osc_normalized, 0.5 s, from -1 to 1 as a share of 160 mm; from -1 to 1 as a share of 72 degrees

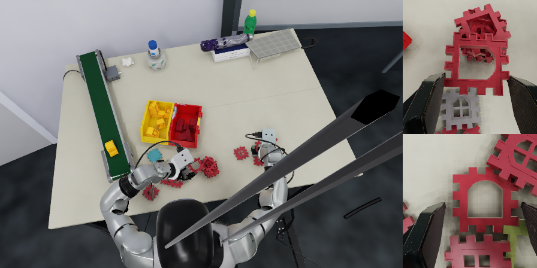R 362 -307 15, 56 -8 -83, -17 -99 -2, 62. L 279 -18 99, 27 -64 -72, -91 -40 1, 51. Camera -29 -40 1004, 44 -3 -90, -9 -100 -1

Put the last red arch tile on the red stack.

[0.003, 0.001, -0.001, 0.003, -0.003, -0.003, -0.55, 0.007, 0.001, 0.000, 0.000, 0.000, 0.000, 0.31]
